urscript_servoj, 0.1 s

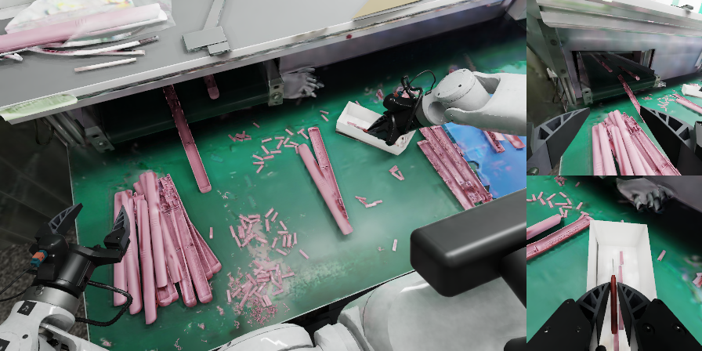R joints 3 -17 -32 -99 70 26 16, 451 -262 26, 39 39 -83, 70 -71 0, 11. L joints 101 -73 -150 -116 -2 38 -82, 360 409 215, 88 -39 -29, -40 -92 2, 90. Camera 49 200 796, 43 -15 -89, -33 -94 0
servoj([0.0544, -0.3002, -0.5622, -1.7324, 1.2207, 0.4543, 0.2818]) # right
rq_move(223) # right
servoj([1.7593, -1.2718, -2.6153, -2.0305, -0.0431, 0.6705, -1.4367]) # left
rq_move(0) # left

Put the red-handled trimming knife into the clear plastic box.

servoj([0.0808, -0.2741, -0.5559, -1.7568, 1.2121, 0.4856, 0.2974]) # right
rq_move(195) # right
